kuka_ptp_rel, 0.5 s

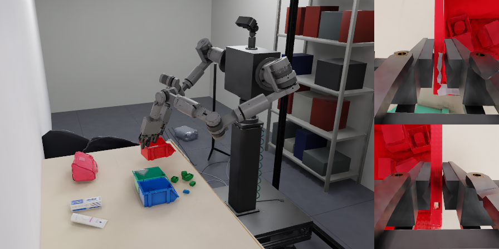R joints 146 -95 -111 -81 10 107 35, 502 -70 148, 42 9 -90, 17 -99 -2, 10. L joints 24 87 -39 -62 -57 72 19, 575 15 156, 16 -43 -89, -98 -16 -10, 10. Camera 932 1681 896, -32 -88 -34, -94 34 0

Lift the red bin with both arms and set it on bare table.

R: PTP_REL {A1 -3.61, A2 1.53, A3 -0.23, A4 -6.67, A5 0.27, A6 2.72, A7 0.45}
R: GRIP(0.0)
L: PTP_REL {A1 1.16, A2 1.51, A3 1.23, A4 -2.90, A5 2.30, A6 0.24, A7 -4.08}
L: GRIP(0.0)
